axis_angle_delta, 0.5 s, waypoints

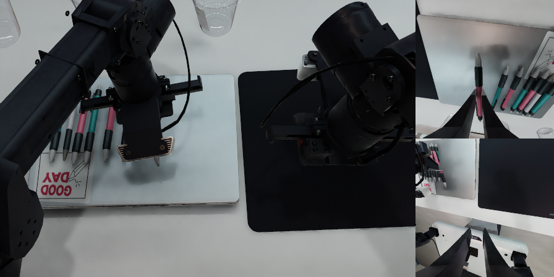R 284 -115 204, 8 25 -96, 8 -97 -24, 22. L 410 101 72, -2 -9 -100, -13 99 -9, 10. Camera -3 4 849, 44 1 -90, -1 -100 -2

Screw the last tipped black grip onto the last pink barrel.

right position: -0.1 0.0 0.0; rotation: 0.20 0.85 0.49 0.2; gripper: 2.2
left position: 1.6 1.8 -3.5; rotation: 0.36 0.46 -0.81 14.5; gripper: 0.0
